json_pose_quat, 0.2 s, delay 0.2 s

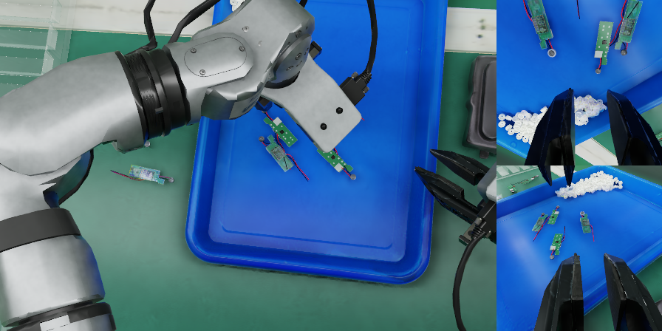R 291 -29 68, 30 89 -33, 94 -33 -5, 17. L 309 145 60, 1 4 -100, -92 40 1, 25. Camera 143 50 711, 13 14 -98, 36 -93 -8
{"right": {"position": [0.291, -0.029, 0.068], "rotation": [0.350, -0.675, -0.459, -0.459], "gripper": 0.017}, "left": {"position": [0.309, 0.145, 0.060], "rotation": [0.013, -0.547, 0.837, 0.014], "gripper": 0.025}}

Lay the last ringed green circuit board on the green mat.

{"right": {"position": [0.292, -0.065, 0.080], "rotation": [0.357, -0.651, -0.460, -0.486], "gripper": 0.016}, "left": {"position": [0.334, 0.092, 0.045], "rotation": [-0.004, -0.633, 0.774, 0.002]}}
